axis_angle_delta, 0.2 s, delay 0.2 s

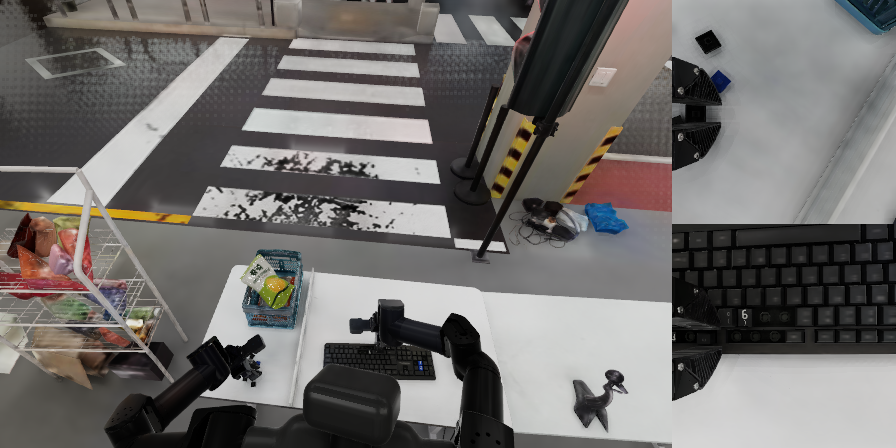R 480 -127 37, 5 0 -100, 100 5 5, 15. L 356 343 20, 19 -29 -94, -84 -55 0, 15. Camera -101 31 1332, 69 3 -72, 6 -100 2

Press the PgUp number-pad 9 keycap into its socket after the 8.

right position: 0.0 -0.1 0.2; rotation: -0.25 -0.10 -0.96 0.1; gripper: 1.4
left position: 0.0 0.0 0.0; gripper: 0.6
